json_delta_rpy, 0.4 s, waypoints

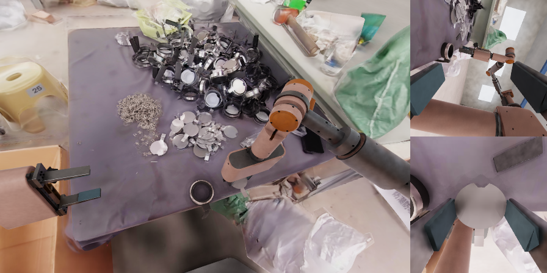R 452 -100 52, -1 -1 -100, 9 -100 1, 55. L 485 270 157, 5 -100 -7, 25 -6 97, 76. Camera 307 117 575, 49 -25 -83, -27 -96 13

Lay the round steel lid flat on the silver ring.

{"right": {"position": {"x": -2.4, "y": 87.1, "z": 4.4}, "rotation": {"roll": 0.3, "pitch": -0.8, "yaw": 0.2}, "grip": 0.65}, "left": {"position": {"x": 0.2, "y": 0.2, "z": 0.5}, "rotation": {"roll": 0.1, "pitch": -0.3, "yaw": -0.3}, "grip": 0.97}}
